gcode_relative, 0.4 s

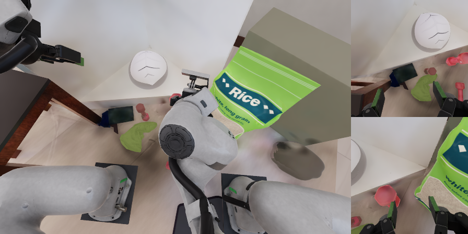R 344 -33 316, 67 -13 -73, -12 -99 7, 61. L 345 357 490, 48 -1 -88, -2 -100 0, 87. Camera 60 8 825, 36 4 -93, 8 -100 -1

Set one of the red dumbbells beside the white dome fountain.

T1 G91 G1 X-20.1 Y87.9 Z-61.3 A2.9 B-9.3 C6.2 S60.6
